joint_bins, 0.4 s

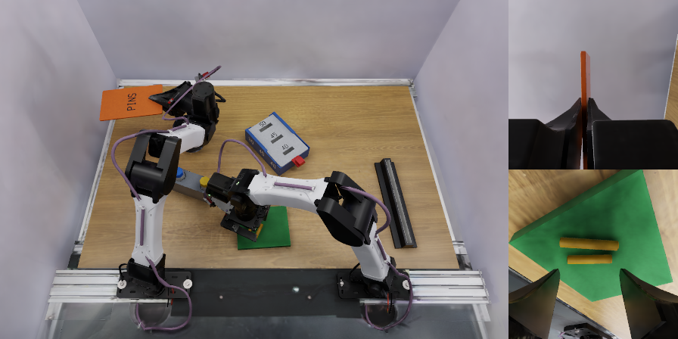R joints 64 119 89 -58 1 -1, 158 22 37, 1 3 -100, 91 -43 0, 65. L joints -17 127 83 42 -75 88, 511 327 203, 53 85 -1, 0 0 -100, 4. Camera -172 17 979, 49 1 -87, 0 -100 -1

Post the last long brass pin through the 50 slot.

128 128 128 128 128 128 193 128 128 128 128 128 128 0
